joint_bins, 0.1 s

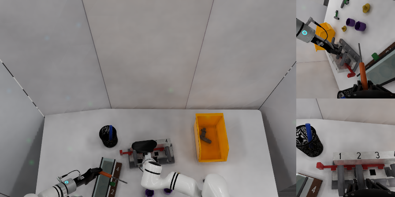R joints 79 125 -126 -50 -148 -71 247, 428 50 97, 42 4 -91, 9 -100 0, 29. L joints -2 -93 82 67 81 69 -3, 366 265 131, 50 -64 -58, -37 45 -81, 15. Camera 56 58 1359, 48 -2 -88, -3 -100 0

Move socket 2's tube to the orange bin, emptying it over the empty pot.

132 126 116 132 139 134 133 124 128 128 128 128 128 128 128 0
